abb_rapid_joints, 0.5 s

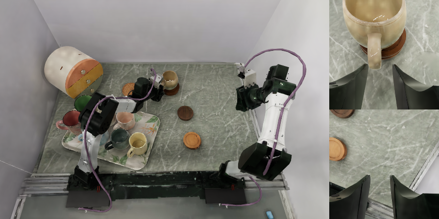R joints -23 80 87 -74 -26 -44, 276 -366 247, 50 26 -82, 45 -89 -1, 32. L joints -31 124 71 32 11 4, 481 -15 68, 70 -63 -34, -67 -74 2, 39. Camera -177 5 958, 51 -4 -86, -2 -100 4
T_ROB_R: MoveAbsJ [-22.8,79.9,86.7,-74.0,-25.6,-44.3], vmax, fine, tool0;
T_ROB_R: g_MoveTo 32.2;
T_ROB_L: MoveAbsJ [-31.1,124.2,71.4,32.0,10.9,4.0], vmax, fine, tool0;
T_ROB_L: g_MoveTo 39.3;

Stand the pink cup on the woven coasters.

T_ROB_R: g_MoveTo 32.1;
T_ROB_L: MoveAbsJ [-30.5,100.2,62.6,16.1,10.1,4.3], vmax, fine, tool0;
T_ROB_L: g_MoveTo 39.9;
